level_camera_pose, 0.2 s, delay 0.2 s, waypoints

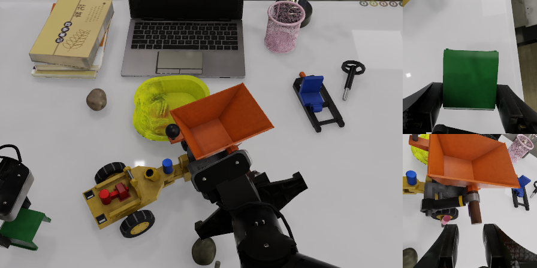R 65 560 286, -2 62 78, 88 -36 31, 25. L -323 662 269, 24 97 -6, -24 -1 -97, 54. Camera 726, 0 83 56, 100 0 0
R516640322498562578588464531025 L419665317524597494476499403054

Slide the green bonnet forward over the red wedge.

R515641320496565576587465534028 L420664318523597495481499402013
